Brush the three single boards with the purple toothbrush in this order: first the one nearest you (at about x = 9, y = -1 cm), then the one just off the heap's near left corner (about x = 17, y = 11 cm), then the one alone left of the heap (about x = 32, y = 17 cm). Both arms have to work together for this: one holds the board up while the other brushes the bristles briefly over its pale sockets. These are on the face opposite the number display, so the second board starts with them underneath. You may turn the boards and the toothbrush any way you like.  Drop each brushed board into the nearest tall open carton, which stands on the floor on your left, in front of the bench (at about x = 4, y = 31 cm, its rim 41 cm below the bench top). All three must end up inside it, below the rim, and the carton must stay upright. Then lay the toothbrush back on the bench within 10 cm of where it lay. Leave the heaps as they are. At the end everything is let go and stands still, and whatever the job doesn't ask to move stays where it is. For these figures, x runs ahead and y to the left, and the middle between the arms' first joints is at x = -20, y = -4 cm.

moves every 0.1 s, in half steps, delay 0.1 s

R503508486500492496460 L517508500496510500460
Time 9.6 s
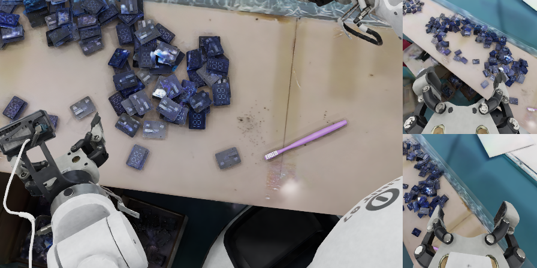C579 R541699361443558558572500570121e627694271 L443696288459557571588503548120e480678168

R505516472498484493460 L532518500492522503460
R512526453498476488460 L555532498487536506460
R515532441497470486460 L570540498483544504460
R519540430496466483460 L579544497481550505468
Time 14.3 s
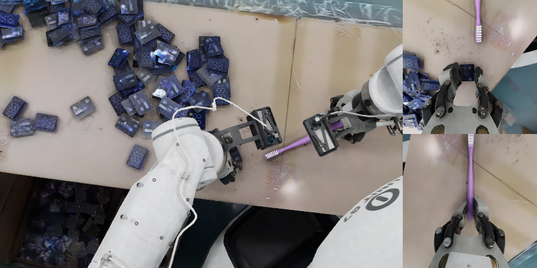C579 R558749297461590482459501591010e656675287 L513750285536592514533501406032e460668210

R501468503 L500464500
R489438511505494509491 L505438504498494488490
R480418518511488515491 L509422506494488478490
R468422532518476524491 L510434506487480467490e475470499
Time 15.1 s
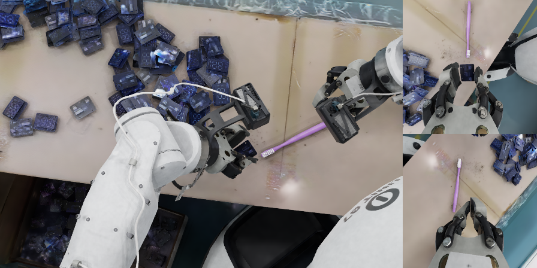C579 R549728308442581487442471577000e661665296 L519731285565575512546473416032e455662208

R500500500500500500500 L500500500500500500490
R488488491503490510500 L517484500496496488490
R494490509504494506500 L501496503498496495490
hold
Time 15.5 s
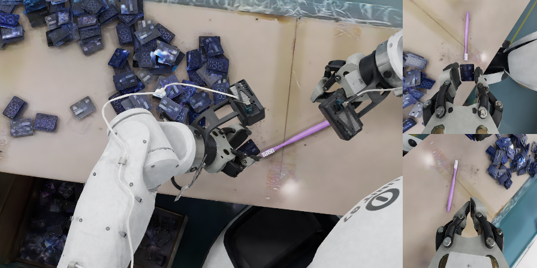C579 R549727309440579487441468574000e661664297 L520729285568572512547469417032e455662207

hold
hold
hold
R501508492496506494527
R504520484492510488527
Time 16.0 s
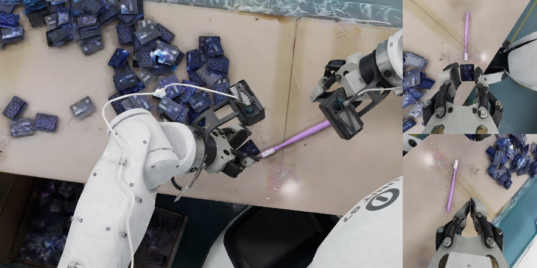C579 R549727309441580487441468574003e661664297 L520730285568572512547469417032e455662207

R506532468484516481520e483518506
R510542463480520475500e476522508
R511546461481520473500
R508544462482520476500
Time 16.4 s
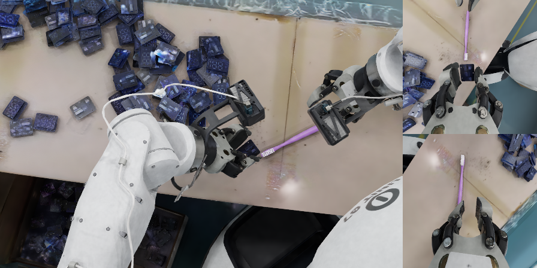C579 R551735304453587485447486584026e657668297 L520730285568572512547469417032e455662207

R504532469486514481500
R503524477488510487500
R500510489494506493500
R500504496
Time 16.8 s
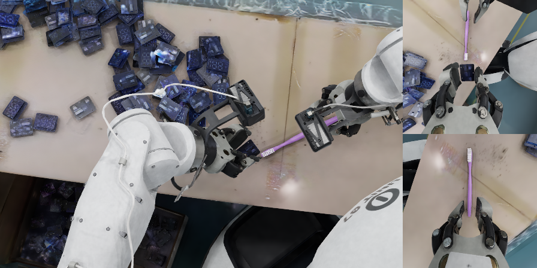C579 R553741299462591481455500589026e653674295 L520730285568572512547469417032e455662207

hold
R497500497
R497500497
hold
hold
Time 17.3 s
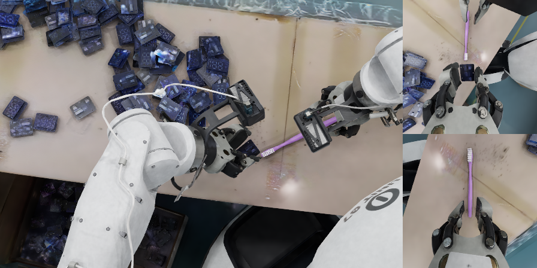C579 R553741299463591481455500589026e653674295 L520730285568572512547469417032e455662207

hold
R507510503
R517520507
R517518505
R514518503
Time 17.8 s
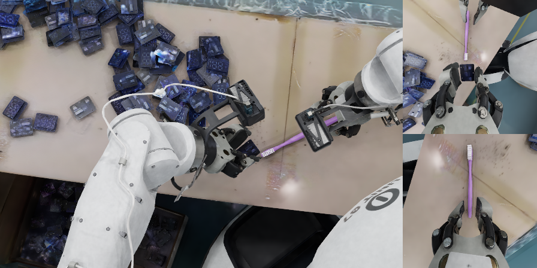C579 R554743299462591481456500590026e653674295 L520730285568572512547469417032e455662207

R509520504
R510520502500502500500
R508518501
R508514501
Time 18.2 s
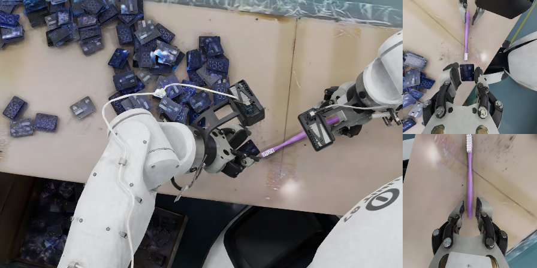C579 R555746300462590481456500590026e654673294 L520730285568572512547469417032e455662207

R506514500
R504514500
R503514497
R501510496498500499474
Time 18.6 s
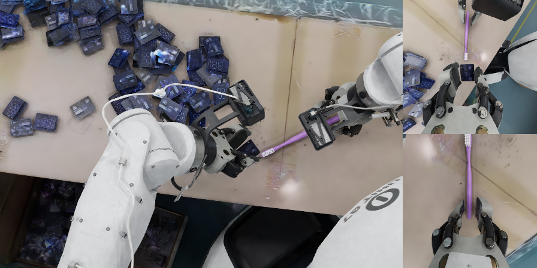C579 R556749301462591482457500590026e654673294 L520730285568572512547469417032e455662207

R501504496498500499474e500494511
R501502496500500500486e502492512
R502500501500498500491
R502500501500498500491
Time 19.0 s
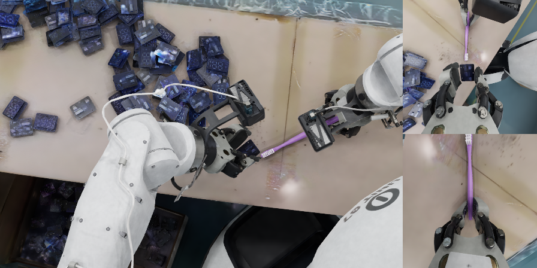C579 R556750300462591481457500590010e654673295 L520730285568572512547469417032e455662207

R502500501500500500491
hold
R500484500 L503494497497496490490
R500466500 L505488493494490483490
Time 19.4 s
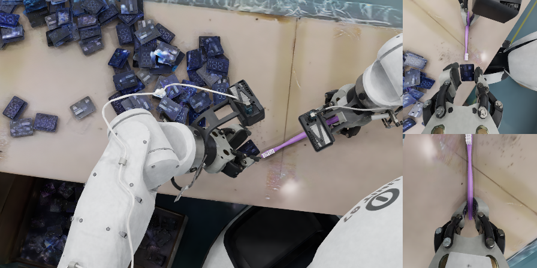C579 R556750300462591481456500590010e654673295 L520730285568572512547469417032e455662207

R492440510506494507491 L509480488488484471490
R486422518510488513491 L513474484484480464490
R472424532516478524491 L514472482482478458490
R463432545524470533491 L514470480481476456490
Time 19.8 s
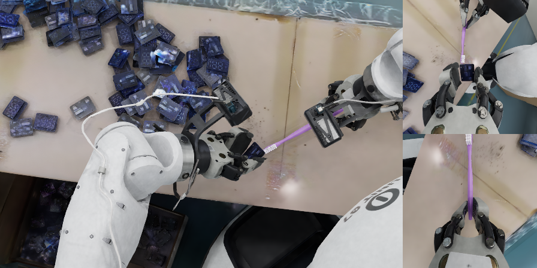C579 R554737302457589483451493587010e657668298 L523724283581556515548451427032e454663203

R462440554527468534491 L514470480480474453490
R462444552525468534491 L515470478480474453490
R462448552525468534491e504458538 L515472478480476453490
R463448554525468534491e501458541 L516470476480476453490
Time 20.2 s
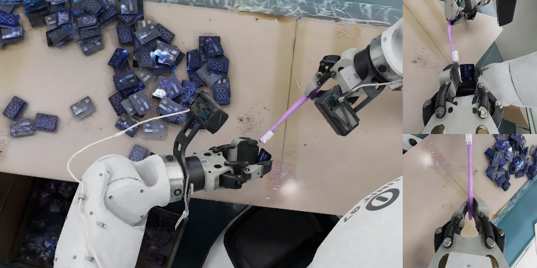C579 R547726310441579485439468572010e659663301 L525718280591533524541429442032e455664197

R464450552526468532491 L517472483479476455490
R462450554525468534491 L520472488480476453490
R463450550525468534491 L524470516483476457490
R463450550525468534491 L525474536483478461490
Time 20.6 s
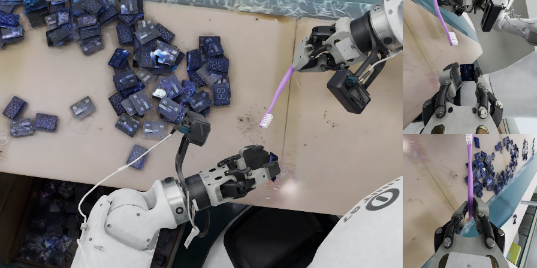C579 R538715320426565482436440548010e658657308 L528711278592505538522412459032e457666190

R464454535525468534491 L523478546488486470490e533536509
R464460525525470534491 L519486540491490479490e535534510
R467468506524468533491 L509490527496494488490
R467472496523468535491 L503494510
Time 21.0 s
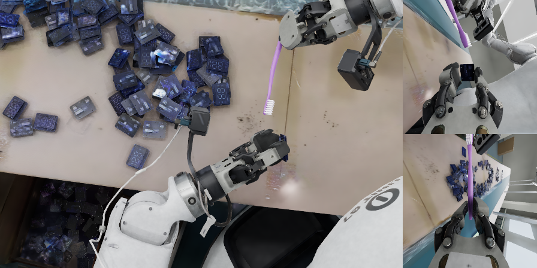C579 R531705327416547473448417517010e654659311 L532707286586490549506405470032e463672191

R470476490523468535491
R470478488524468533491
R470476490524468533491 Le513510490
R468474489525468536491 Le513510488
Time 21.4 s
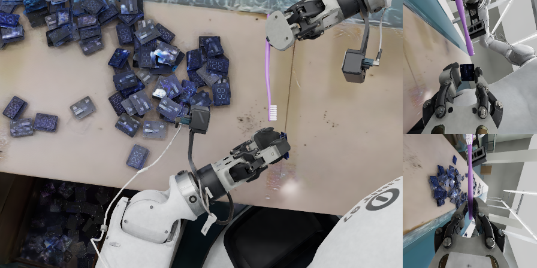C579 R525700325414531459470405491010e647664313 L532707286586489550505405470032e463673191

R470478490522470532491
R474480490519474529491
R479482494515480521491
R483488495511486515491
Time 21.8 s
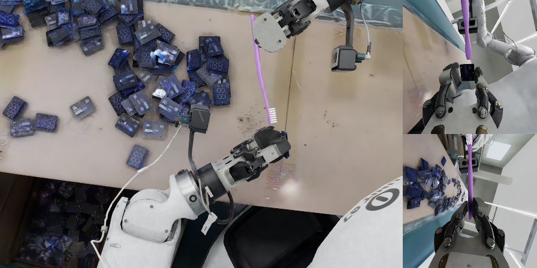C579 R520696323418520447493404474010e638669315 L532706286586489550505405470032e465674191

R490494498507492509491 Le511508489
Le510508491
hold
hold
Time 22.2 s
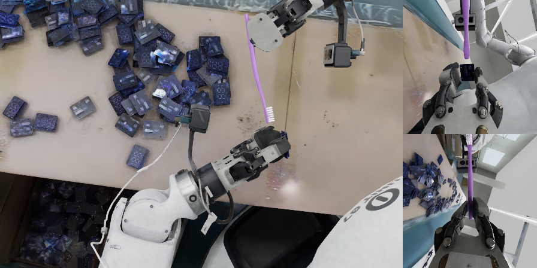C579 R518695323420518443502405468010e634670316 L532706286586489550505405470032e466675190

hold
R503506477
R505514459
R511520446
R514520449
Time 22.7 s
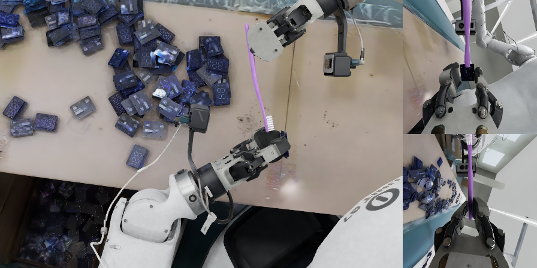C579 R518696318420518443502405468010e636671315 L532706286586489550505405470032e466675190

R515518463
R514516475
R512514475
R513512468
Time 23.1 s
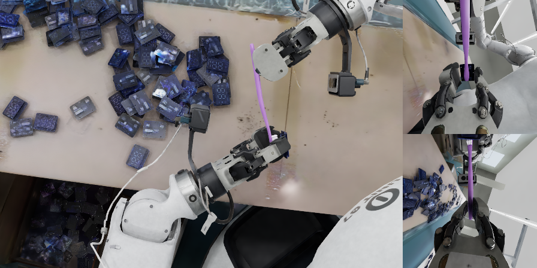C579 R520699311420518443502405468010e640671312 L532706286586489550505405470032e466675190

R511504477
R509496488
R503490510
R499488523
